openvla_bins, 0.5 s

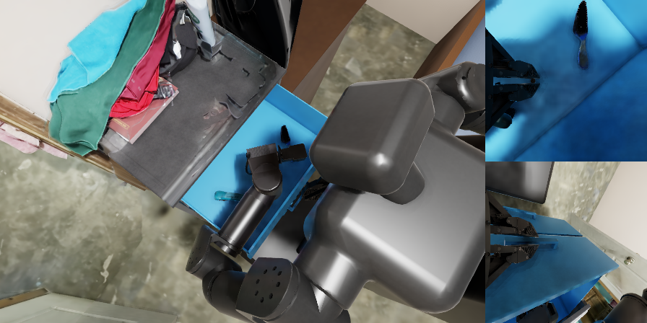R 224 117 976, -76 44 48, -64 -64 -42, 15. L 90 43 1033, 11 26 96, 19 94 -27, 10. Camera 835, 0 -27 -96

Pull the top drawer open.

128 128 128 128 128 128 11 122 127 133 127 115 149 0
